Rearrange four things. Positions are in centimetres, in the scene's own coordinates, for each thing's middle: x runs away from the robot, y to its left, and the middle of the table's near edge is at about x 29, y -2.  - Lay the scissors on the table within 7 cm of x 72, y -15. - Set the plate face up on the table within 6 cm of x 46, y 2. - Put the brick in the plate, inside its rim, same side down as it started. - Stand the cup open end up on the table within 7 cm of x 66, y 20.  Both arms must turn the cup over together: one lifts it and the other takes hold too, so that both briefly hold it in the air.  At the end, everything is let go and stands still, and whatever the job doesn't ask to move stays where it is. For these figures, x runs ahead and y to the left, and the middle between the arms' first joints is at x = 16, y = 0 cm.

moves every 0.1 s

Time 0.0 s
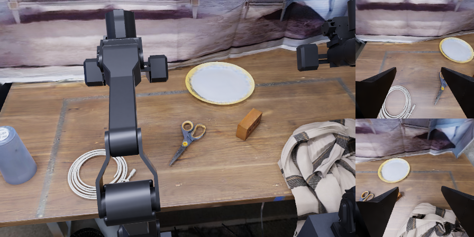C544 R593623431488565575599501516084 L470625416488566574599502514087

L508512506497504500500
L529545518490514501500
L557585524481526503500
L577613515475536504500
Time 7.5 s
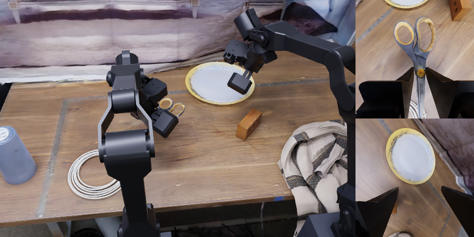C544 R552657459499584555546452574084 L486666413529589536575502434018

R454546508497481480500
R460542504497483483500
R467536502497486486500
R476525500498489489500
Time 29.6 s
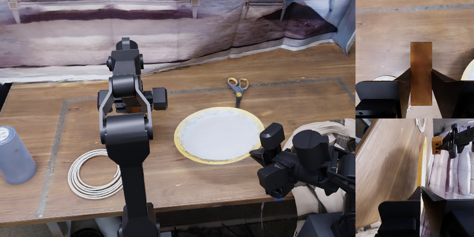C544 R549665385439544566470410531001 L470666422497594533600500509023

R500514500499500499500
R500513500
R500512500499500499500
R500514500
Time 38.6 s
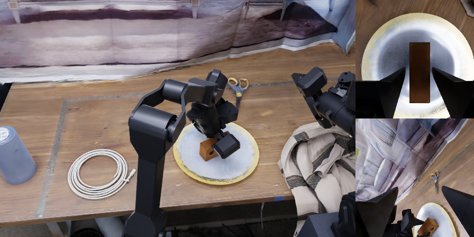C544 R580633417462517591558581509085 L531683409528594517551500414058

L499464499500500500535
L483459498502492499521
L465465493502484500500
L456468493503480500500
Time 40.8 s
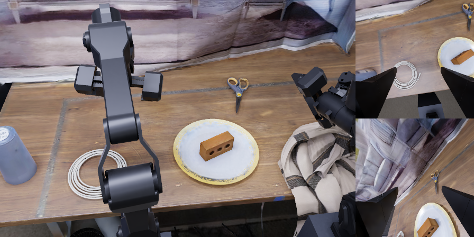C544 R580633417462517591558581509085 L468630399495589545600508495086

L479505507501491500500
L459509512503483499500
L440514513504475499500
L423518509504469499500
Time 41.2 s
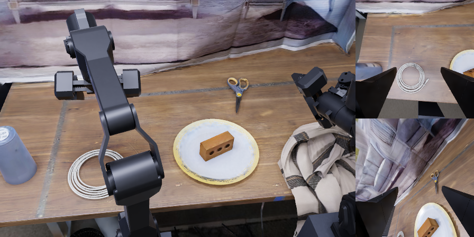C544 R580633417462517591558581509085 L450634403485588546598506521086

L412521500505466499500
L406523488506464499500
L407524476506465500500
L415522467505467501500
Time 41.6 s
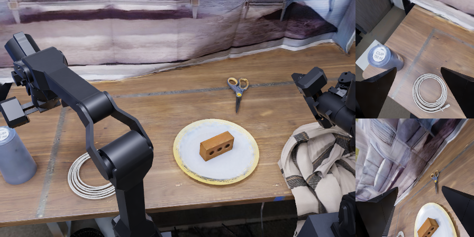C544 R580633417462517591558581509085 L414644396463584539576502565086

L429520464504472501500
L447516468504479500500
L468510478503487500500
L488504492501495500500
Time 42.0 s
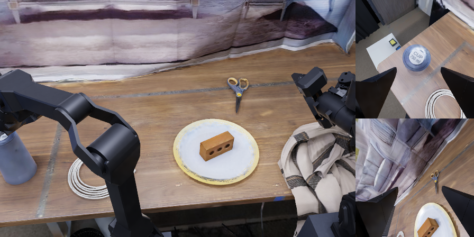C544 R580633417462517591558581509085 L395649385453583532556500583086

hold
hold
hold
hold
L496504501
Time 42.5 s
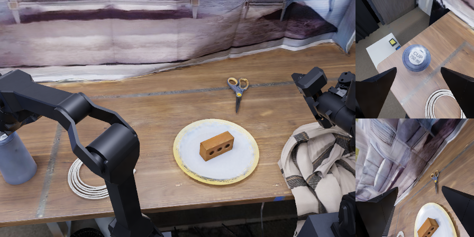C544 R580633417462517591558581509085 L395650386454583532556500583086

L493508503
L494508503
L494508503
L493510504
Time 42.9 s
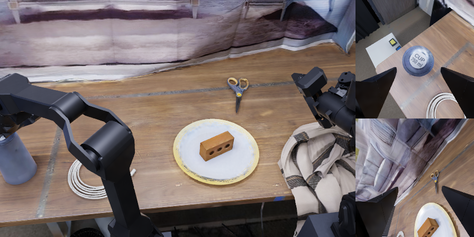C544 R580633417462517591558581509085 L392653387453583531556500583086

L495508503
L495508503
L494510505
L495507503
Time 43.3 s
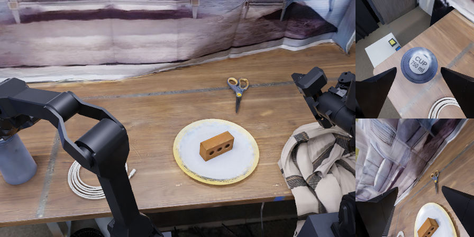C544 R580633417462517591558581509085 L390657388453583531556500583086

L496508504
L494510504
L493512505
L493512505
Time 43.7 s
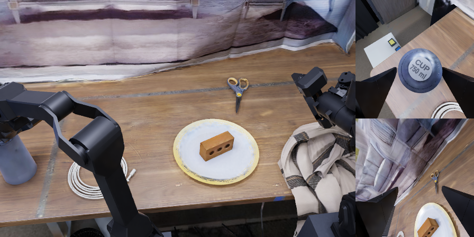C544 R580633417462517591558581509085 L387661390453583531556500583086

L496508503
L499503501500500500460
L500500500500500501460
L500500501500500501460
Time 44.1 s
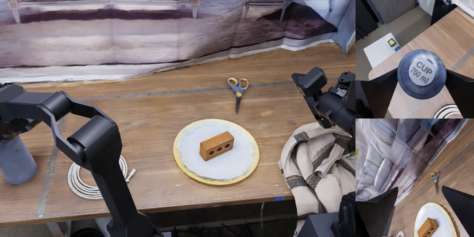C544 R580633417462517591558581509085 L387662390453583531556500583070

L500500500500500500460
L501500501500500500460
L500500500500500500460
L501485500
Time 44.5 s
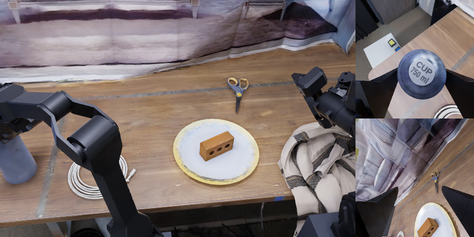C544 R580633417462517591558581509085 L387662390453583531556500583070

L501470499
L516465497
L532468494
L524482496
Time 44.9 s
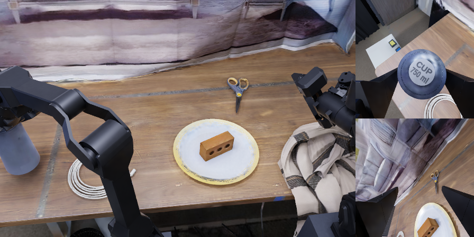C544 R580633417462517591558581509085 L394649389453583532556500583070

L508494498
hold
hold
hold
L501500503
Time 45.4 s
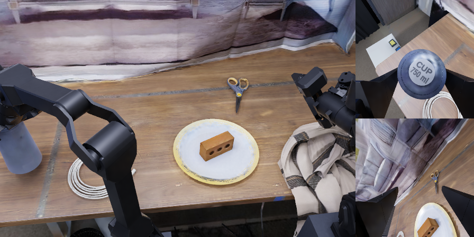C544 R580633417462517591558581509085 L395648389453583531556500583070

L505500511503500500490
L510500523507500500490
L517500534511501501490
L524499543514502501490
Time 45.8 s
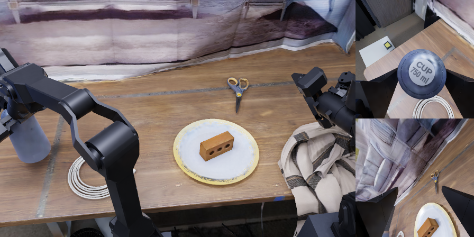C544 R580633417462517591558581509085 L400649399452578540556493582070

L533498549516502499490
L543498554519503497490
L552497556521504496490
L562496556523505493490
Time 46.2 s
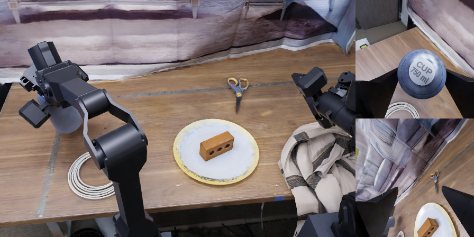C544 R580633417462517591558581509085 L418648421457567561559470575070

L572493553525507490490
L580492547525508487490
L587492538524510484490
L592490529524511482490
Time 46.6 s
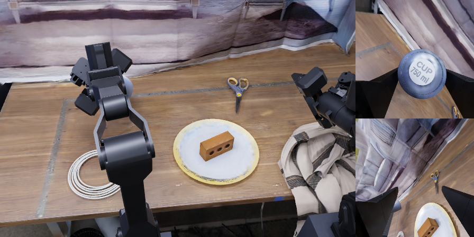C544 R580633417462517591558581509085 L451646439475548584557437553070

L594489518523513479490
L594488508520514477490
L591487497517515475490
L586487489515516475490
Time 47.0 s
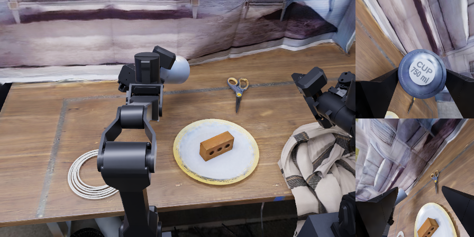C544 R580633417462517591558581509085 L488641442504527596539411523070

L578488481512516476490
L569488476510515477490
L559489474507515479490
L548491475505513482490
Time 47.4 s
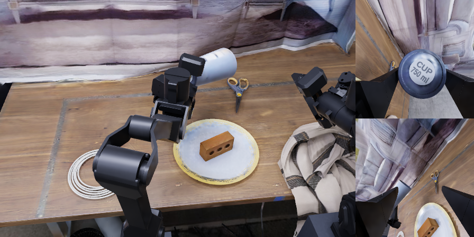C544 R580633417462517591558581509085 L513637434526510596516401506070

L537492478504510485490
L527495482503508489490
L514496489501505493490
L505498496500502498490
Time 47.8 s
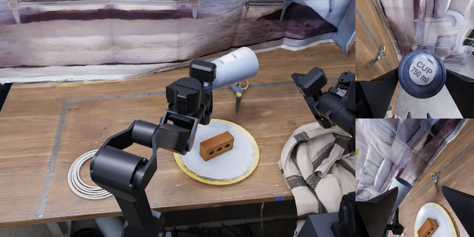C544 R580633417462517591558581509085 L524634427538501593500400502070

hold
hold
hold
hold
R497500501499500501500
